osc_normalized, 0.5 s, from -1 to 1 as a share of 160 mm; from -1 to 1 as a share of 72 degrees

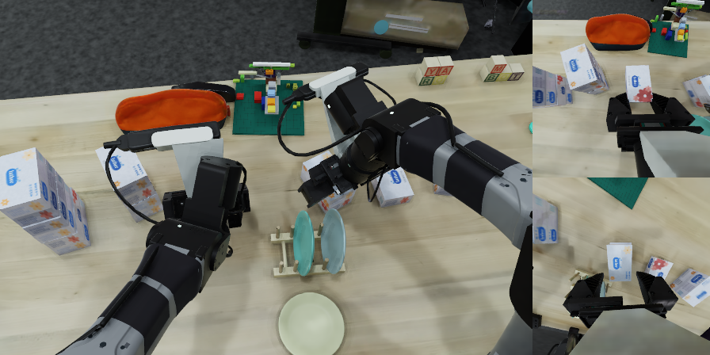R 379 -84 74, 23 11 -97, 41 -91 -1, 89. L 373 158 98, 69 7 -72, 6 -100 -4, 54. Camera 19 90 768, 49 -5 -87, -11 -99 0

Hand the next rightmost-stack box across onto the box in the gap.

[-0.181, -0.033, 0.388, 0.034, -0.059, 0.199, -0.81, -0.223, -0.176, 0.379, 0.006, 0.047, -0.418, 0.09]
